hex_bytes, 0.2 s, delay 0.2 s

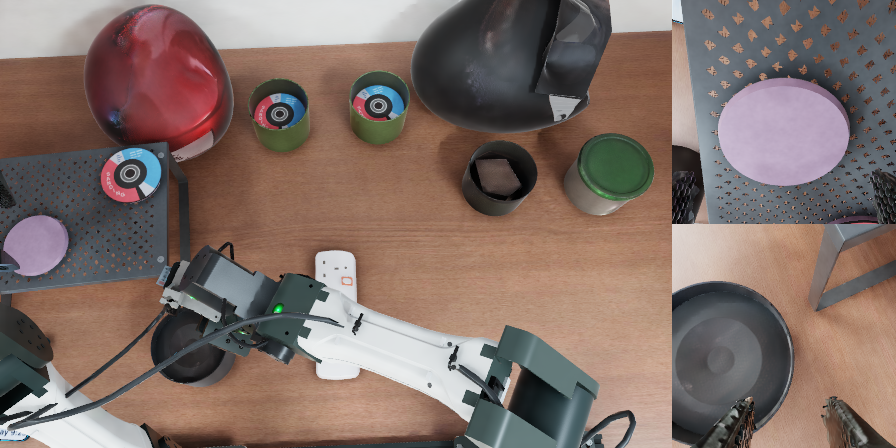R -178 770 165, -54 82 18, 32 0 95, 33. L -459 709 257, 12 99 4, -24 -1 97, 91. Camera 909, -1 93 36, 100 1 0

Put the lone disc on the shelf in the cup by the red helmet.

83480A891800800800A4D8F48198A87EE7237FE000
